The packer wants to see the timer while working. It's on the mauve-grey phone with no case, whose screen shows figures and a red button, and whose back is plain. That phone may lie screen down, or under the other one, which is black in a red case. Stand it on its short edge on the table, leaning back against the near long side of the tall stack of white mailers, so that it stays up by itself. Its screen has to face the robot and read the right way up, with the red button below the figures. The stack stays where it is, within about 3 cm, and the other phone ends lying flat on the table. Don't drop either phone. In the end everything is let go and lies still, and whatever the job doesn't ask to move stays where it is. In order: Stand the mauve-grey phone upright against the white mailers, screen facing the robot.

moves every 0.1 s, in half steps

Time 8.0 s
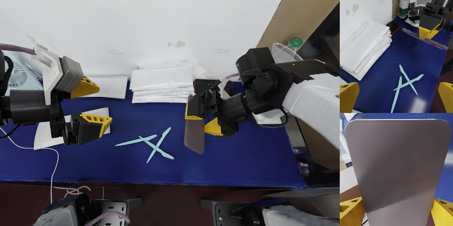C562 R518601295427569498568571483074 L466575295578552534546488412094

R443418506529472553490 L555488485533546478500
R449428505524474546490 L544486486529538482500
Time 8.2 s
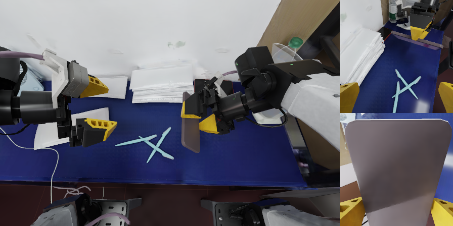C562 R514598295421561497561578489074 L470576294584548528535492407094

R455436504521478541490 L538484489525532483500
R461440505519480537490 L532486490522528485500
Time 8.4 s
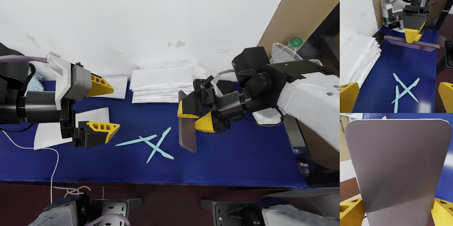C562 R512597295417556495556582493074 L472575293586545523528495404094

R465442505519482535490 L529488492520526485500
R469444504520484533490 L527488492518522484500
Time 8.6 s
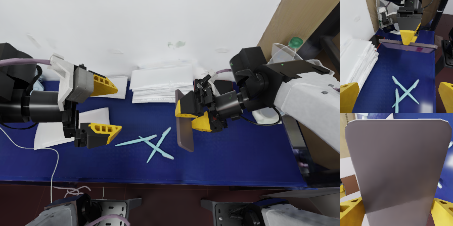C562 R510596295415552493552585496074 L474576292589542520523497403094

R473446504518486531490 L525488493516520486500
R473448502516486530490 L523486491516518486500
